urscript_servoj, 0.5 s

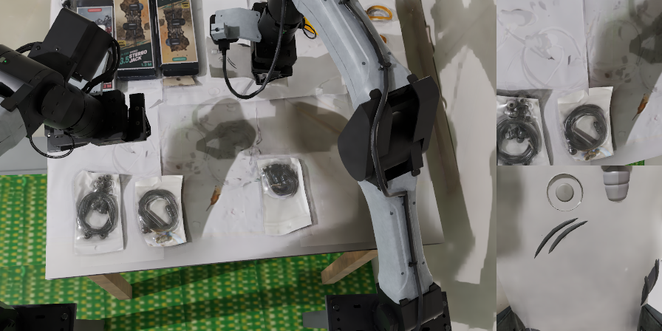R joints 23 141 139 -88 -10 -67, 426 -100 114, -5 16 -99, 100 1 -5, 69. L joints -29 89 75 -61 9 -32, 277 131 159, 14 -25 -96, 3 -97 25, 96. Camera 2 -5 849, 31 -9 -95, -3 -100 8
servoj([0.4004, 2.4533, 2.4321, -1.5329, -0.1699, -1.1710]) # right
rq_move(75) # right
servoj([-0.4996, 1.5608, 1.3149, -1.0731, 0.1488, -0.5643]) # left
rq_move(6) # left

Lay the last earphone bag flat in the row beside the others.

servoj([0.3182, 2.3885, 2.2325, -1.6032, -0.6934, -0.9168]) # right
rq_move(88) # right
servoj([-0.3357, 1.5202, 1.1669, -0.8484, 0.6298, -0.4607]) # left
rq_move(3) # left
